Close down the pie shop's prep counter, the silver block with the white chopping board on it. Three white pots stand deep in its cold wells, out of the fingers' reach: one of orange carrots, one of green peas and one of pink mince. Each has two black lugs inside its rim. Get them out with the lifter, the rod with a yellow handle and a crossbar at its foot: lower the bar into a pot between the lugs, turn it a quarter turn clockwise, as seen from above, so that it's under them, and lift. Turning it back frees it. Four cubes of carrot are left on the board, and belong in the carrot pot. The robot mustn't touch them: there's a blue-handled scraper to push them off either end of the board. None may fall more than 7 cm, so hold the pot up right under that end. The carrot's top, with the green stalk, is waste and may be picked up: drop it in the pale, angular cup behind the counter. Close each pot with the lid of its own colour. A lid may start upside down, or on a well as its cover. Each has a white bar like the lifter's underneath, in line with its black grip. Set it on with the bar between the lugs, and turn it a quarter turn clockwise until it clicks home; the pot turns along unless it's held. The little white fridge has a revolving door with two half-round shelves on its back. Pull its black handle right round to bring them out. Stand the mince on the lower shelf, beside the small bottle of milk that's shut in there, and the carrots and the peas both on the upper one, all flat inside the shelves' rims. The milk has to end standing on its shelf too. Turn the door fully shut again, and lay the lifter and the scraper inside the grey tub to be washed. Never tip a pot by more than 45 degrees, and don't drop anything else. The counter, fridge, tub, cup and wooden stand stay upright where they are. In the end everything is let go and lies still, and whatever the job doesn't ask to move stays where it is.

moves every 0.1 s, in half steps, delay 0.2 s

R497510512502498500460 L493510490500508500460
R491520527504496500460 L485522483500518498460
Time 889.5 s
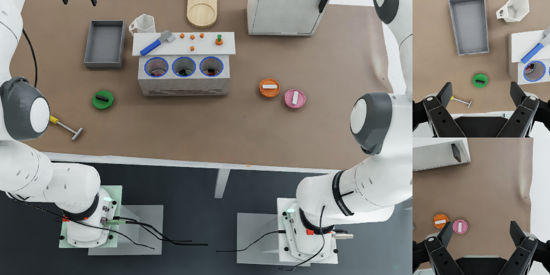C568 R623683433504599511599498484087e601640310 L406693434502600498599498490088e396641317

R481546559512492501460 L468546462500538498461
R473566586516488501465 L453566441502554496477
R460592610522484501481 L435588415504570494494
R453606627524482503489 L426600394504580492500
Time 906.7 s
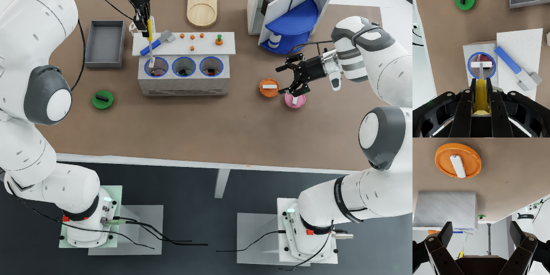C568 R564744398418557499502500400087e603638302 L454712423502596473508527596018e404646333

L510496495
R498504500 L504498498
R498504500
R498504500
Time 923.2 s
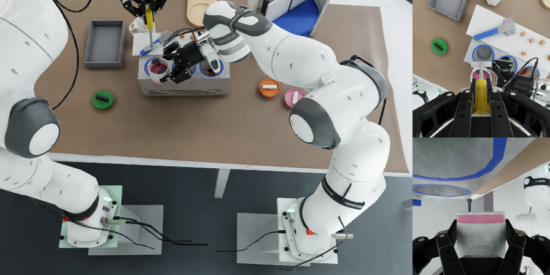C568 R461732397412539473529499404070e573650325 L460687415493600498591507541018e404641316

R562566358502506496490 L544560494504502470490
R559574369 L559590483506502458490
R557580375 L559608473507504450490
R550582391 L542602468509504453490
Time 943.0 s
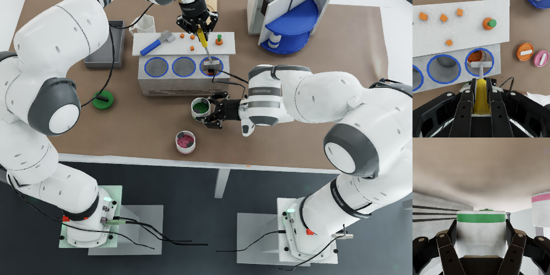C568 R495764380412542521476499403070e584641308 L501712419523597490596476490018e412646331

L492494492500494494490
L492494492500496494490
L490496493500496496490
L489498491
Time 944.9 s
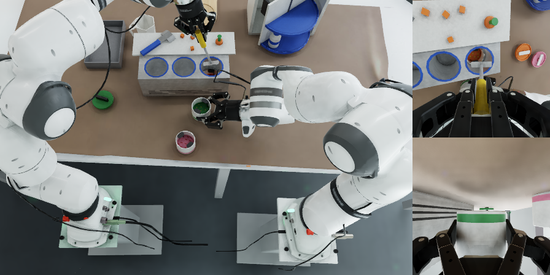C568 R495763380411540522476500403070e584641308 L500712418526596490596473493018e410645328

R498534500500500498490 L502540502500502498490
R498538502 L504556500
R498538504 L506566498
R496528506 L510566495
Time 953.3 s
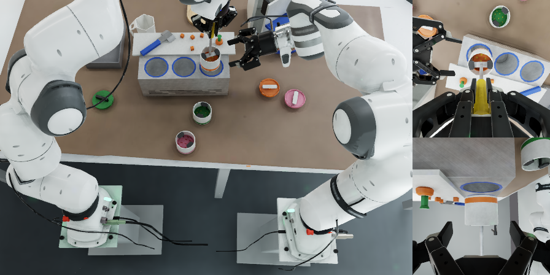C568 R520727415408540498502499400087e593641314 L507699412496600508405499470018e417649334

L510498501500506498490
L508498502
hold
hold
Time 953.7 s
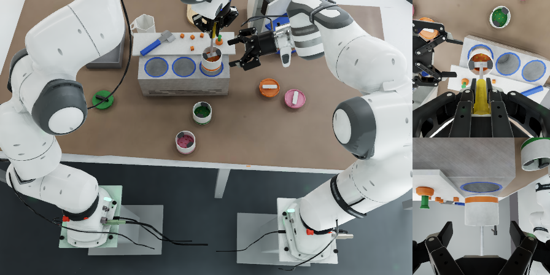C568 R520727415408540498502499400087e593641314 L509699412497600508404499472018e418650335

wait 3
R494502500
R488504499
R472514498
R458524498
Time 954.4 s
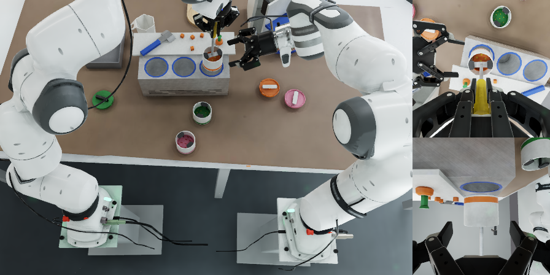C568 R519727415408540498502499400087e593641314 L509699413497600508404500473018e418650335

R450532499
R446538501
R448536503
R450532507
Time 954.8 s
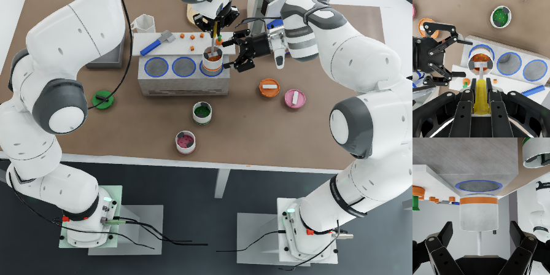C568 R514729414408539497503499400087e591642315 L509699413497600508404500473018e418650335

R462524508
R472518510
R485512511
R493508510
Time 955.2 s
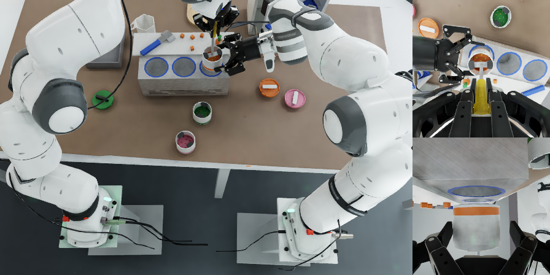C568 R507733413408539497503499400087e589643317 L509699413498600508404500473018e418650335

R496508508
R498508508
R498508508
R498506506
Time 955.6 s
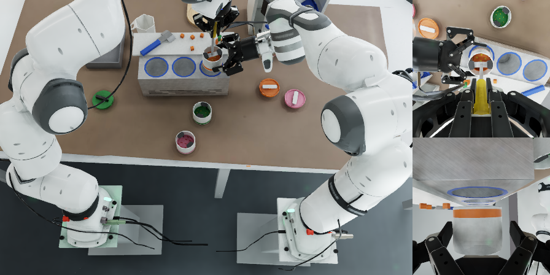C568 R506733414408539497503499400087e588643318 L509699413498600508404500473018e418650335

R498504504
hold
R502500502500502500460
R504500502500502500460
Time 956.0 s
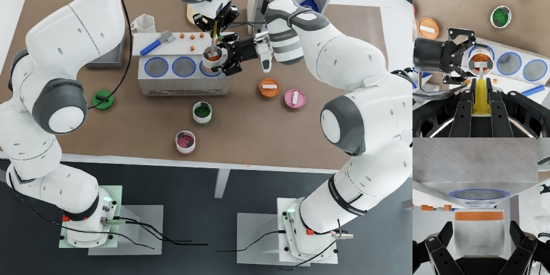C568 R505734414409540498502499400087e588643318 L509699413498600508404500473018e418650335

R502498500500500500460
R502498498500500500460
R500498498500500500460
R500498498500500500460
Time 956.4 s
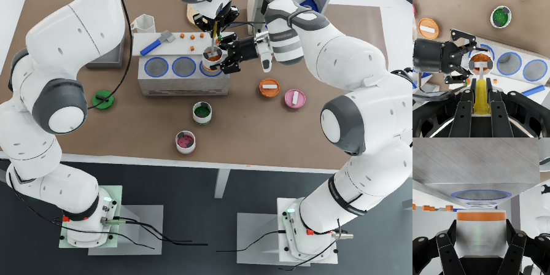C568 R505734415409541499501499400070e588643318 L509699413498600508404500473018e418650335

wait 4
L498502500500486498490
L498504500500472498490
L498508500500438494490
L500512498502408492490
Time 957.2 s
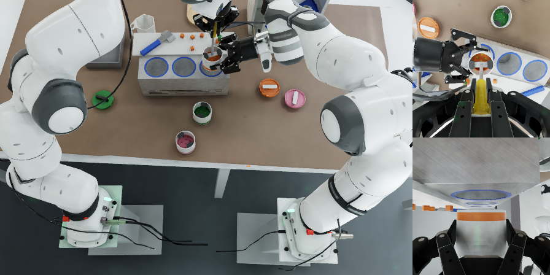C568 R505734415409540499501499400070e588643318 L509699413498600508405500470018e418650335

L500512496501382490490
L502510494501366488490
L503506490501360488490
L504502492501358486490
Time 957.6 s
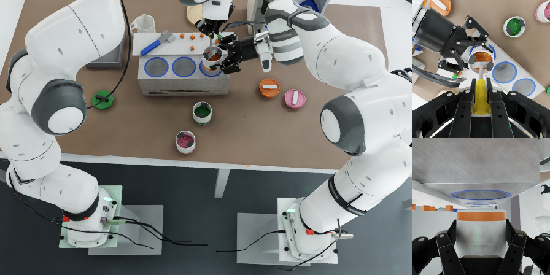C568 R505734415409540499501499400070e588643318 L508700414497600509423503436018e417649334

L506500492499370486490
L506500494499382488490
R502498496 L504500496499412490490
R502498496 L504500496498438492490
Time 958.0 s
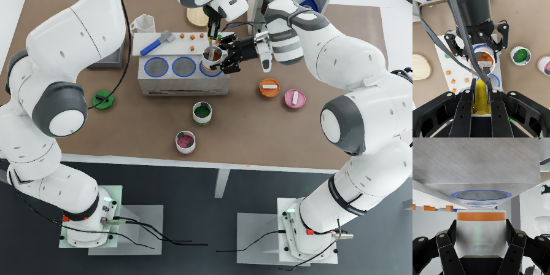C568 R505734415409541499501500400070e588643318 L508701413497600509485508401018e418649333

R502498496 L504494496498466494490
R502498496 L502490496496482496490
R502498496 L502476496496490498490
R502498496 L502464496496492498490
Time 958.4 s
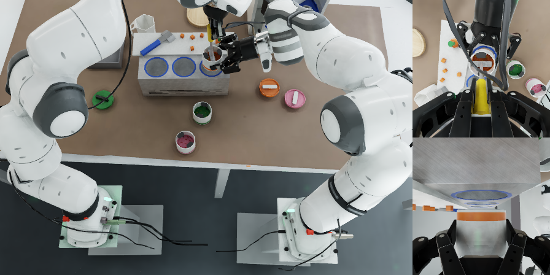C568 R505734415409541499501500400070e588643318 L509701413497600509522509403018e418649333

L500446496496494498490
L500432498496494498490
R511500489 L482432509498488498490
R523498483 L469438520500484498490
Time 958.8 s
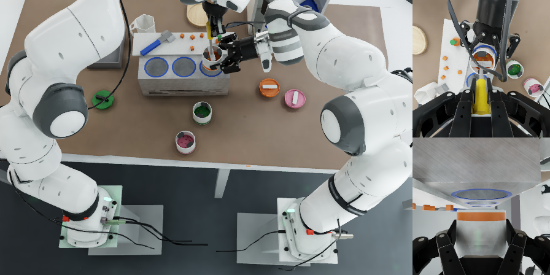C568 R505734415409541499501500400070e588643318 L508698413497600509525509404018e418649332

R550496467500504500490 L432460540502470496490
R574494456 L401476556504460496490
R601494442502508500490 L371498565506452494490
R618492433502508500490 L358514568505446490490
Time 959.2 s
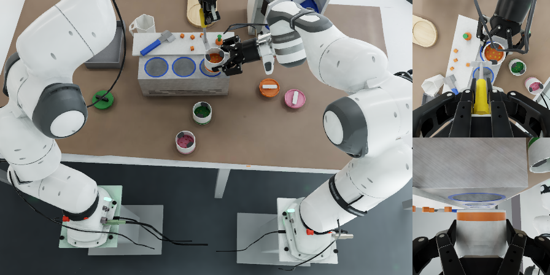C568 R508735413409540500500499400070e589642315 L501688418498599512534512407018e416648332

R631500443502512500490 L351534564507444488490
R634508456502514500490 L351546560507444488490
R622522489502516500490 L357556554507446486490
R609532516500516500490 L365560552507448486490
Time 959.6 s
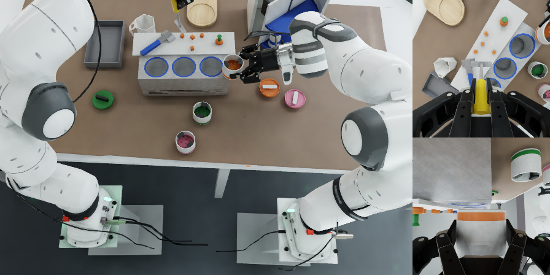C568 R523735407409541505494499400070e595639307 L482688431497599516555515418018e410645328

R581546552500514498490 L375562549507450484490
R559554581500514498490 L383562549507452484490
R528564609500512498490 L385568551507452482490
R505570634500512500490 L385570555507450482490
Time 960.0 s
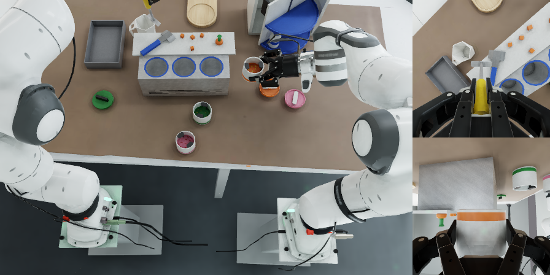C568 R542739408410540516482499402070e599639304 L455697444496597523577517439018e404642322

R486572643500510498490 L385576557507450480490
R474572646500506498490 L387580558507452480490
R465564632500504498490 L395584558507454480490
R463556620 L403588559507456480490
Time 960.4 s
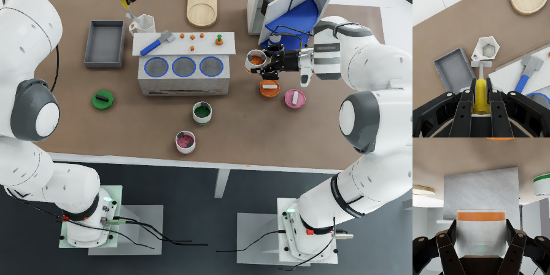C568 R545746422411540523474499403070e596642316 L433708454496596527591515461018e400642321

R467546596500502498490 L415592561507460480490
R474536578 L423596562507462480490
R483526555 L437598558505468482490
R488516539 L447598553503472482490
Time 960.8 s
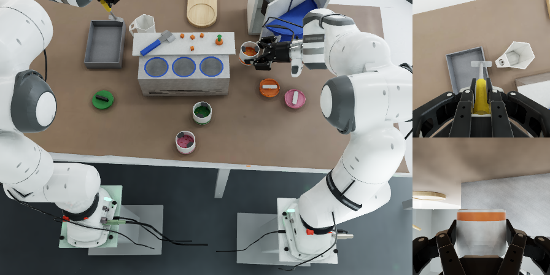C568 R541753436412540525472499404070e591648329 L414720462496595532598510482018e398642324

R492512529 L470596542501480486490
R491510525 L490592533501486488490
R491510523 L507580520499490490490
R491512523 L515570511500494492490
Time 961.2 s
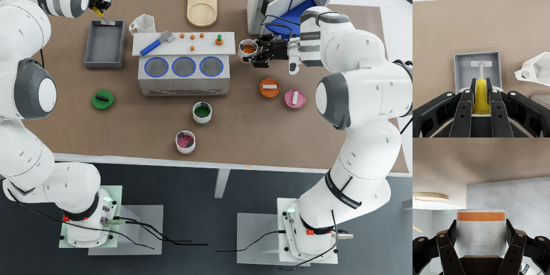C568 R540754439412541525472499404070e590650332 L403734468497594534600505495018e396644331

R491512521 L517544509498494494490
R495512514 L515524509498496494490
R497510510 L513510511500496494490
R500504504 L513506513
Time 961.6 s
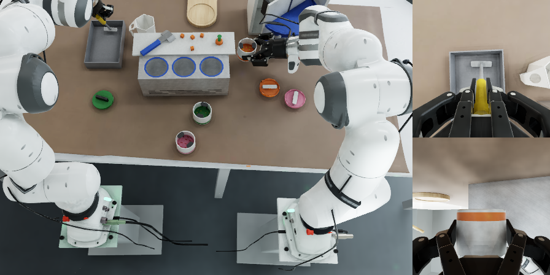C568 R539754441412541525472499404070e589651333 L403744469498594534600503497018e395646334

L513506511
R504496498 L513508509498496496490
R504494498 L513508509
R504494496 L513506509
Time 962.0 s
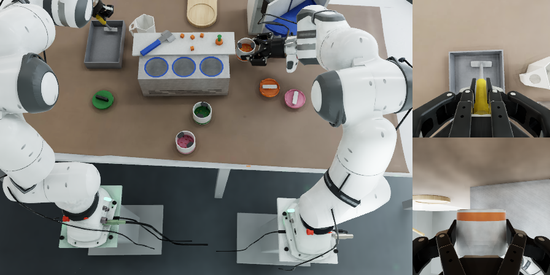C568 R538756442412541525472499404070e588652335 L403744469498594535600503497018e395646335

R502494496 L511504509
R500494496 L507500510
R500494494 L502498508
R500494494 L498498504
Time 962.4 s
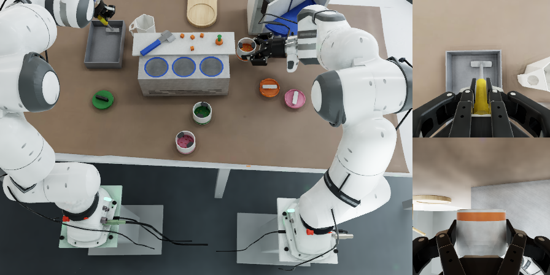C568 R539756442412541525472499404070e589652335 L404745469499594534600501498018e396646336

R500494496
R500496496 L498498496
R500496496 L500498496
R500498494
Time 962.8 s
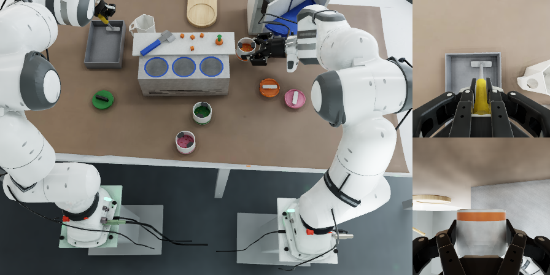C568 R539756442412541525472499404070e588652335 L404745471499594534600501499018e396647337

R502500494
R502500494
R502502494
R502500496
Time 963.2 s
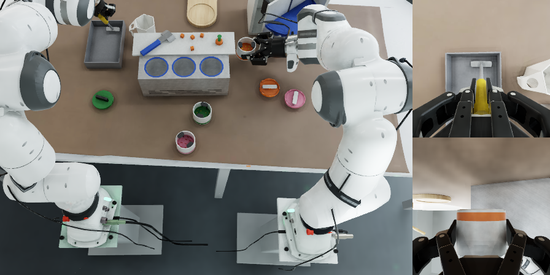C568 R539755442412541525472499404070e589652334 L404745471499594534600501499018e396647337

hold
L499510486
L501522476
L500534460
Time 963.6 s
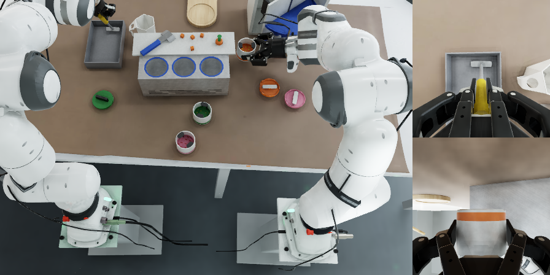C568 R539755441412541525472498404070e589651334 L404745471499594534600501499018e396647336

L499540448
L499546440
L500560428
L500574420
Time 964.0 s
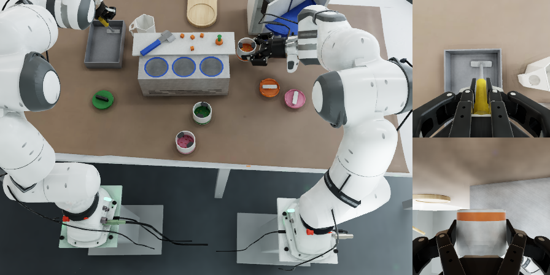C568 R539755441412541525472498404070e589651334 L404747469499594535600501498018e396646335

L499586416
L500594424
L500596436
L501594448
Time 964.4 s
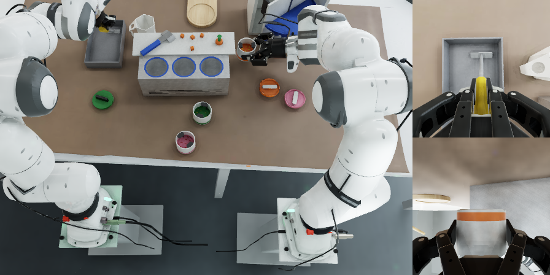C568 R539755441412541525472498404070e589651334 L404750463499593536600501499018e396645332

L500588458
L498582470
L497578478
L497566484
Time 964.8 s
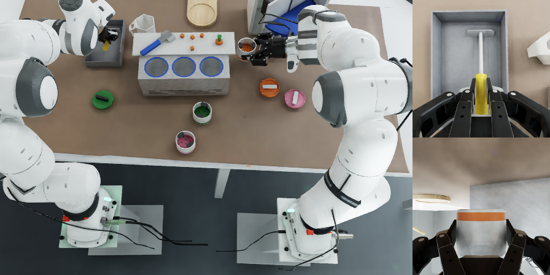C568 R539755441412541525472498404070e589651334 L405761455500594534600500499018e396645332

L499556488
L500540492502502502514
L500526494502502502511
L500518494502502502511
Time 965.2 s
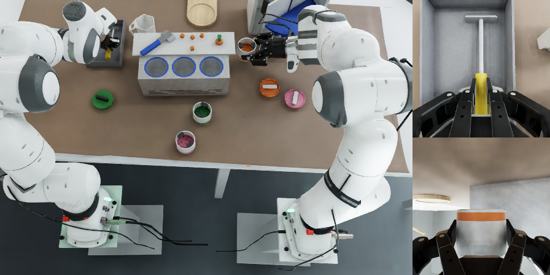C568 R539755441412541525472498404070e589651334 L405770453500594533600500499018e396646335

L500514494
L500510496
L500508496
L498508496
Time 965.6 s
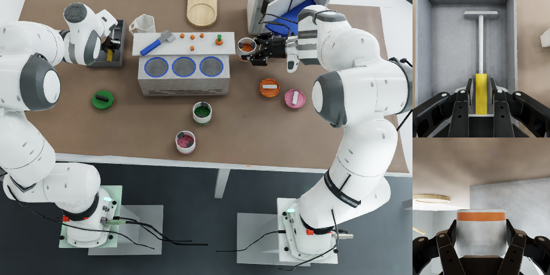C568 R539755441412541525472498404070e589651334 L405771453500594533600500499029e396647336

L498506496
L498504498
hold
hold
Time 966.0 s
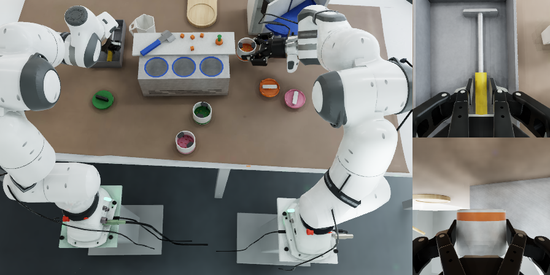C568 R539755441412541525472498404070e589651334 L405772452500594534600501498029e396647336

L500486502
L500474502
L506438502500504500500
L514404499500506500500
L542372492498518496511
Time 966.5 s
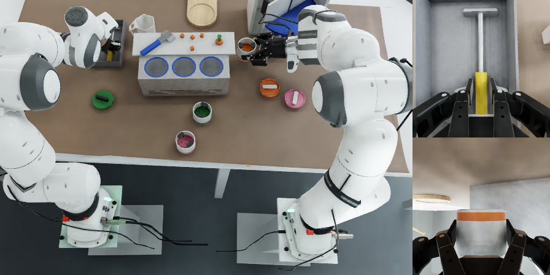C568 R539755441412541525472499404070e589651334 L405772452500594534600501498029e396646336

L569354484496528492511
L607348476493542488511
L631350473493552486500
L649366472497558484500
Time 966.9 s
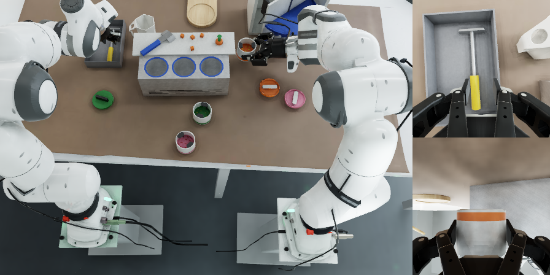C568 R539755441412541525472499404070e589651334 L410756453503594535600500491040e397644328

L655380475499562482500
L659400475501564480500
L661410477501566478500
L667418477505566478500
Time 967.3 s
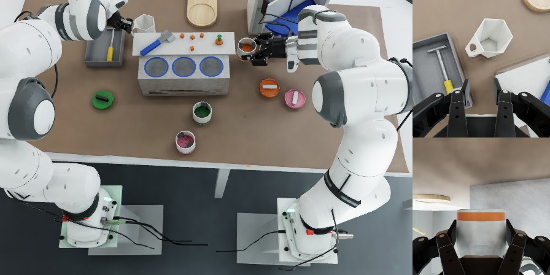C568 R539755441412541525472499404070e589651334 L430737450518593531593494465040e399641319

L673422478507568476500
L679432478511570473500
L683440482514570471500
L687452484516570471500
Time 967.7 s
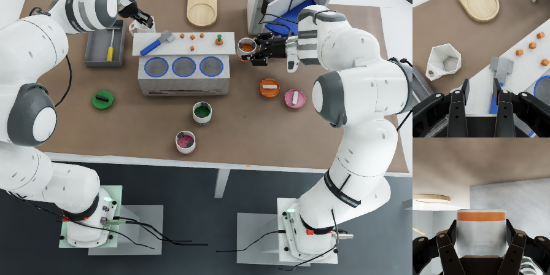C568 R539755441412541525472499404070e589651334 L453725447535590526577488437040e400641318

L691462485520570469500
L698478487522570467500
L702490487526570464500
L690508489526564464500
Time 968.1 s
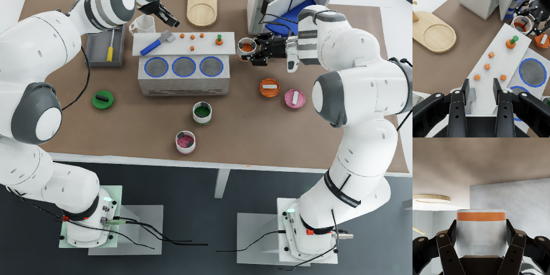C568 R539755441412541525472499404070e589651334 L479719443553583519551487415040e403642322

L676520494528558466500
L644528500524546471500
L618530503521536473500
L582520505515524479500
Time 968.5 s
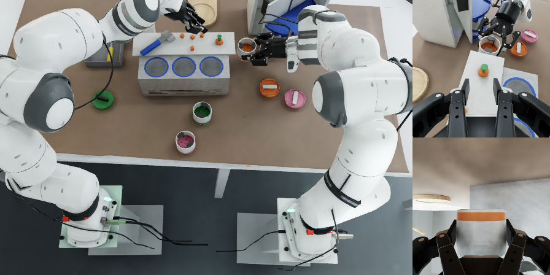C568 R539755441412541525472499404070e589651334 L504723440568573509520493402040e408646332

L554508507511516483500
L536490506507510486500
L528476504505506486500
L526470503505504488500
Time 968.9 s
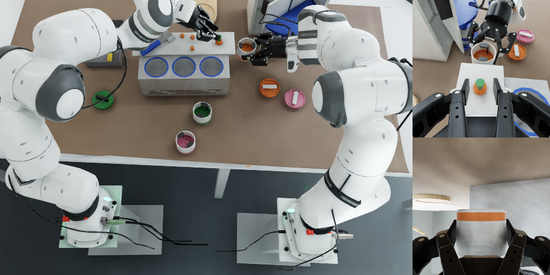C568 R539755441412541525472499404070e589651334 L514731440572569505509498400040e411650339

L524470503505504488500
L524472501505504488500
L524474501503504488500
L518480499504504492500
